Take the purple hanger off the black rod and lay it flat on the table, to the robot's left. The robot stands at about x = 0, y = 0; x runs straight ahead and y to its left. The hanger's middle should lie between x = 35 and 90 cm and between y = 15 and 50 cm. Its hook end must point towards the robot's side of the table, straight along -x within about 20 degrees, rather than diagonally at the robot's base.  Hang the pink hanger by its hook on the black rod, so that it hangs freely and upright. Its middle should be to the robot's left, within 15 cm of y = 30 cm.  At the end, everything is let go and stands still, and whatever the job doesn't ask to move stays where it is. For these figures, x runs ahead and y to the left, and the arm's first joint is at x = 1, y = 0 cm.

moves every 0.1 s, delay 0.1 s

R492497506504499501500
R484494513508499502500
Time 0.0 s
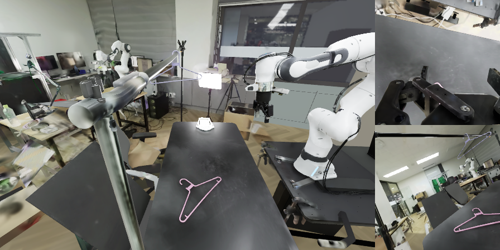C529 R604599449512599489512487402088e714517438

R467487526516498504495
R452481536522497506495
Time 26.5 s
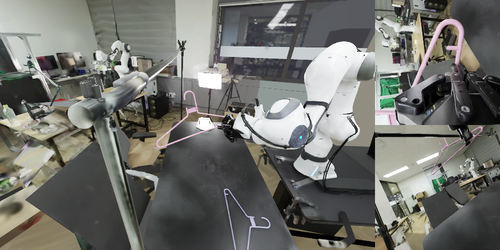C529 R536584417456533584520594474006e659521423

R486422492523508514494
R475436490518507510494
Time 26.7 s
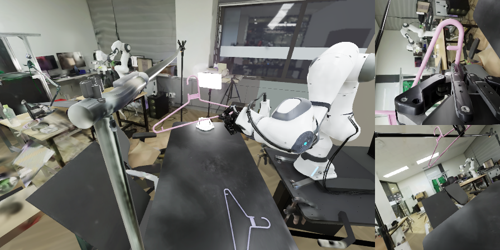C529 R535570415457516589510599487006e657522421

R466447489513506506494
R462462490508505501494
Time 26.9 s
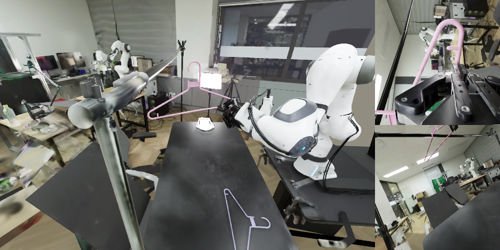C529 R532559413458504591501600496006e653524419

R462473490504504498494
R473485493502504496494
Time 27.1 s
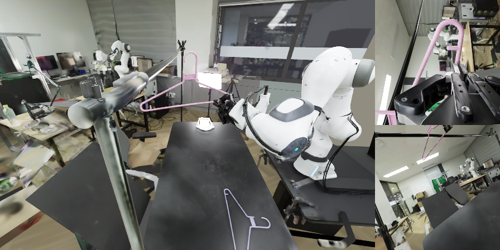C529 R526553412459499591498600500006e649528417

R485492496501503496494
R494496497501502495494
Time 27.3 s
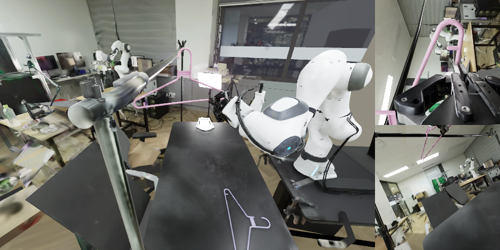C529 R521551411461499592498600500006e644531416

R499496498501502495494
R501495499502501495494
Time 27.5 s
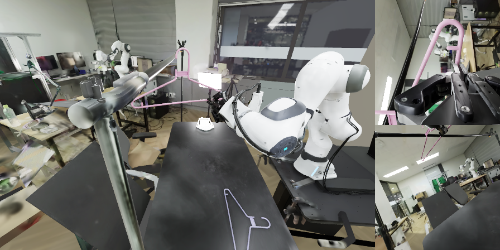C529 R521552411461499592498600500006e643532415

R502495500502501496494
R502497500501501496494
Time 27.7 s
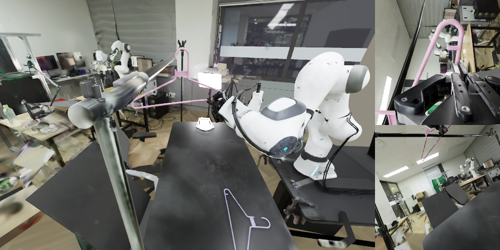C529 R521551410461499592499600500006e643532415

R501499501
hold
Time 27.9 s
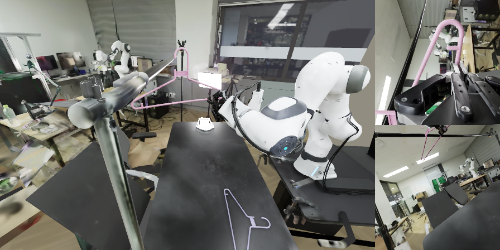C529 R521550410462499592501600501006e643532415

R501502501
R501502501
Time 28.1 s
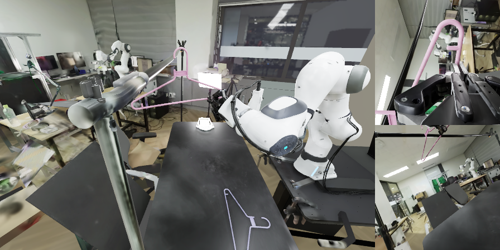C529 R521550410462499592502600502006e643532415

R501502500
R501502500
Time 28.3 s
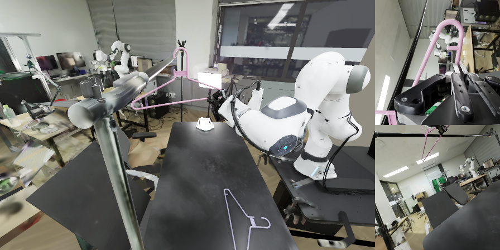C529 R521550410462499592502600502006e643532415

R501502500
R501502500
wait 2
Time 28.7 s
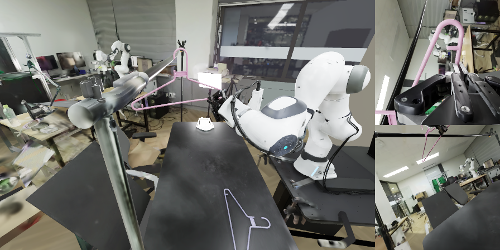C529 R521550410462500593502600501006e643532414

hold
hold
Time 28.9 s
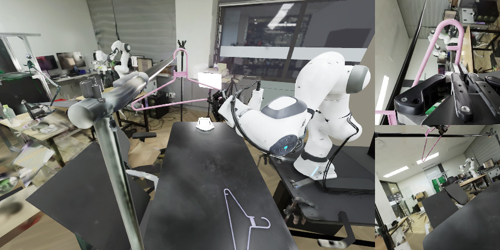C529 R521551410462500593502600501006e643532414

R492498498
R483497495499500502494
R474497492
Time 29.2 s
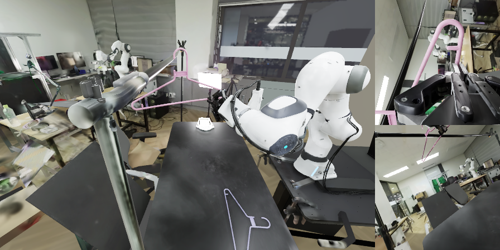C529 R520550410462500593502600501006e643533414

R466498489
R462499488
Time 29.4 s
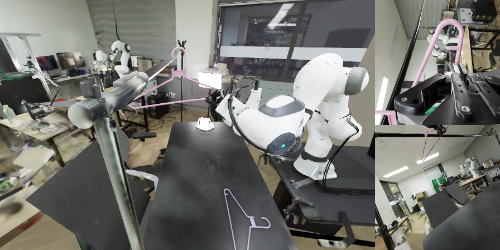C529 R518550410463501593501600499006e641535413

R460499488
R466500490
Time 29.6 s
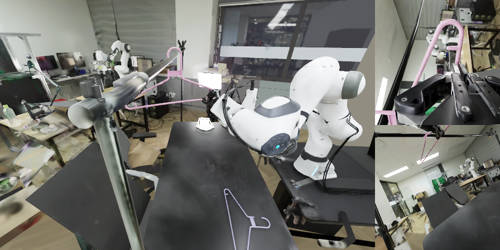C529 R514550408463502593501600499006e638538411

R472501491
R480506494
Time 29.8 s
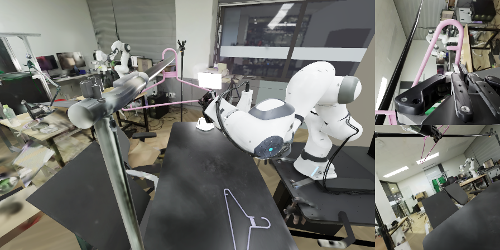C529 R511551407464502593501600498006e635542409

R485511495502498501494
R489514497503498501494
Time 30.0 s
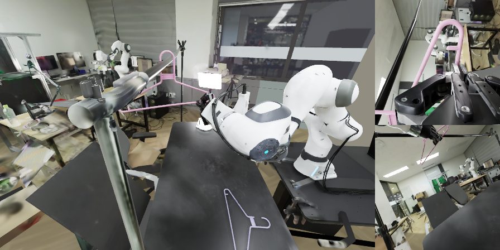C529 R509553407464502593502600498006e633544408

R491517498503498501494
R492511498502498502494
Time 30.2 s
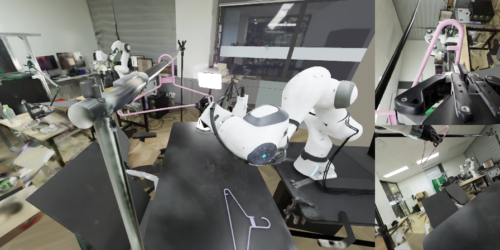C529 R508556406464502593503600499006e632546408

R493505499502498503494
R494500499502498503494
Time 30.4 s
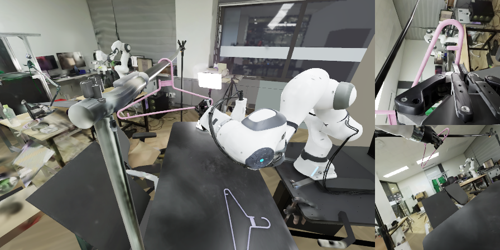C529 R508558406464502593503600499006e631547407

R495500499501498502494
R495500499501497502494
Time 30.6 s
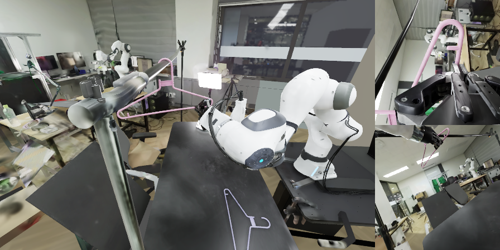C529 R508558406464502593503600499006e631547407

R495500499501497502494
R495499499501497502494
R495499499502498502494
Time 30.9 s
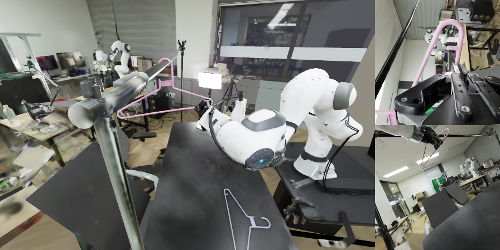C529 R507558406464502593502600499006e631547407

R496499500
R497499501
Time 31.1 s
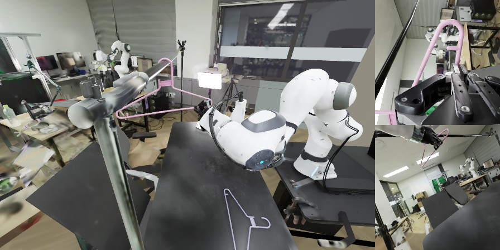C529 R507558406463501593501600500006e631547407

R499499501
R500498501
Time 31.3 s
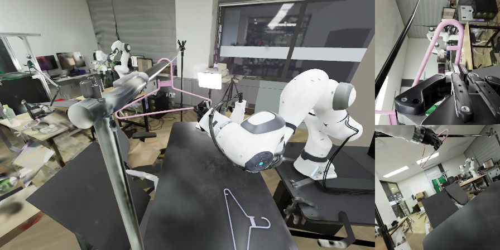C529 R506559406462500593501600501006e631547407

R500498501
R500499501
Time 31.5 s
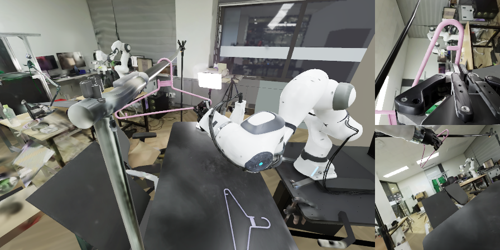C529 R506558406462499593500600501006e631547407

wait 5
R501499500500500500536
R501499500500500500536
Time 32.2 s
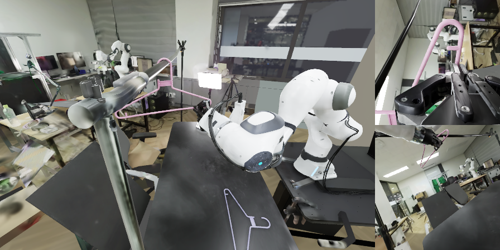C529 R506558406462499593500600501007e631547407

R501499499500500500533
R502499498500500499523
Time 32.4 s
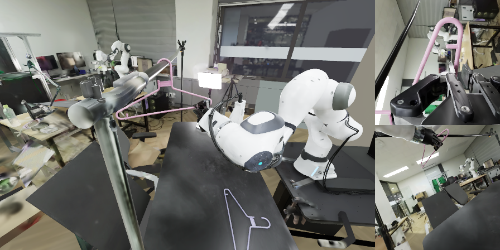C529 R506558406462499593500600501023e631547407

R509500488500500499514
R517500478
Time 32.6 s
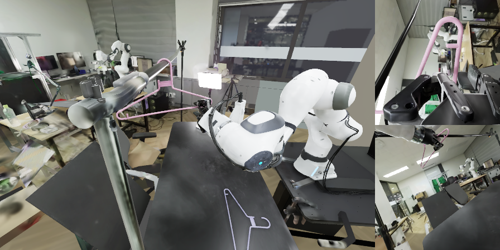C529 R506558406462499593500600501039e631547407

R528501464
R539501455
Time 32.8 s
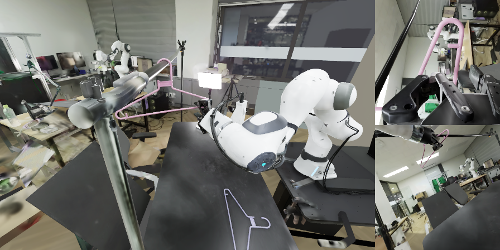C529 R507558403461500592500600501042e632547406

R542501456
R540502461
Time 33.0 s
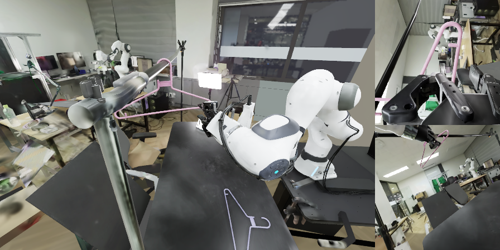C529 R511557396460499592500600501042e633547404

R529504478499503499500
R519505492498503499500
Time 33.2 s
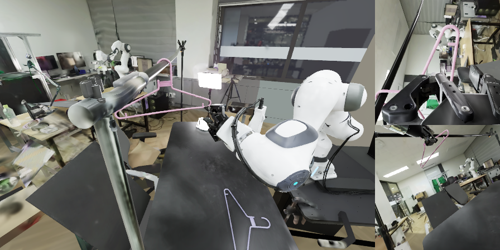C529 R516557389459498591500600502042e635547401

R512506502498504499500
R510506505498504499500
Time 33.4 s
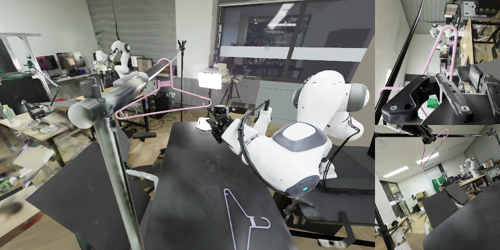C529 R517557387459498591500600502042e636547400

R510506505498504499500
R510506504498504498500
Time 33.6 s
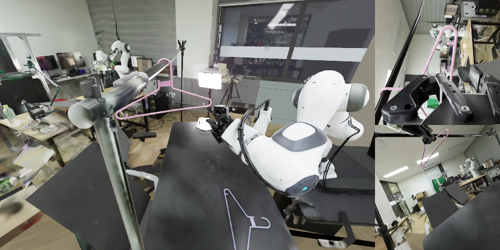C529 R518557387460498591500600502042e636546400

R508505503498503499500
R506503501
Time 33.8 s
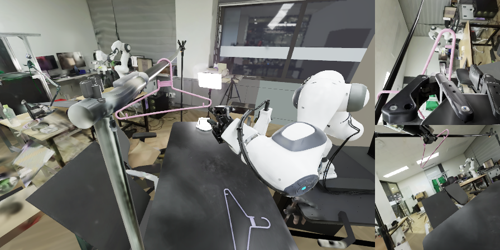C529 R519558388461499592500600501042e636546400

R504501500
R502500499
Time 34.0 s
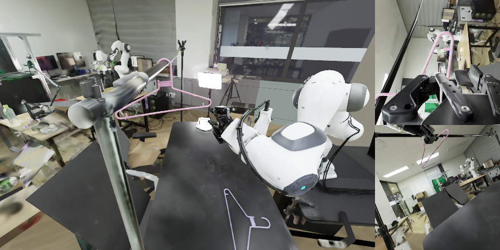C529 R519558388462500593501600500042e636546400

R501499498
hold
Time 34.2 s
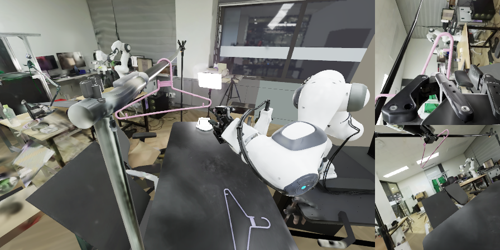C529 R520558388463500593501600500042e636546400

hold
hold
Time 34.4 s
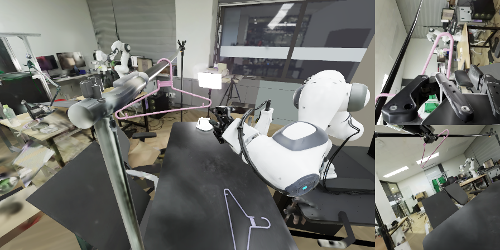C529 R520558388462500593501600500042e636546400

hold
hold
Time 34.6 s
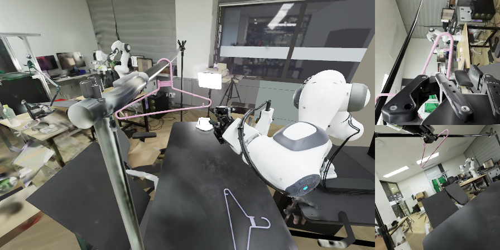C529 R520558388462500593501600500042e636546400

hold
hold
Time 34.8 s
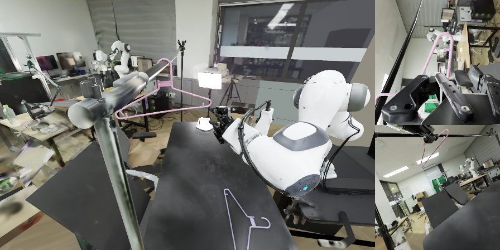C529 R520558388462500593501600500042e636546400

hold
hold
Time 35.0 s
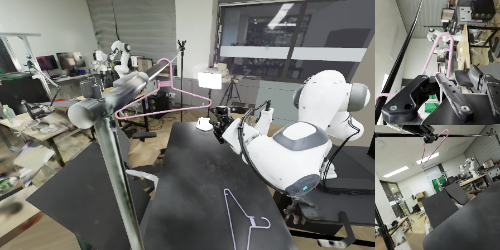C529 R520558388462500593501600500042e636546400

hold
hold
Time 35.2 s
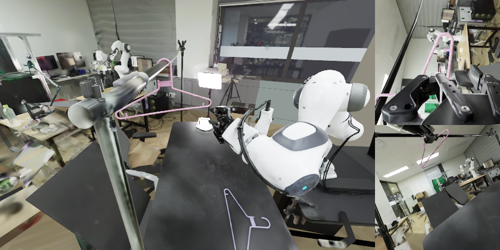C529 R520558388463500593501600500042e636546400

hold
hold
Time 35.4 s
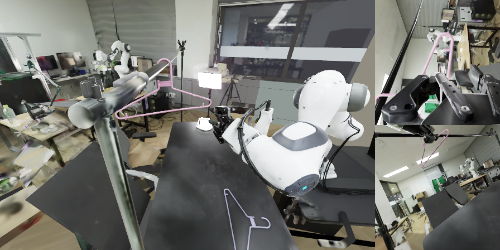C529 R520558388463500593501600500042e636546400

hold
hold
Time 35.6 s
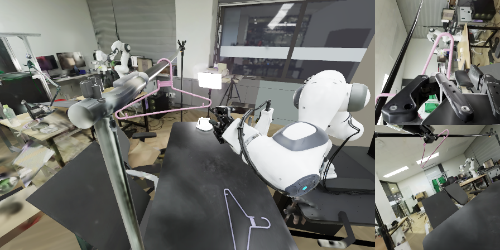C529 R520558388462500593501600500042e636546400

done
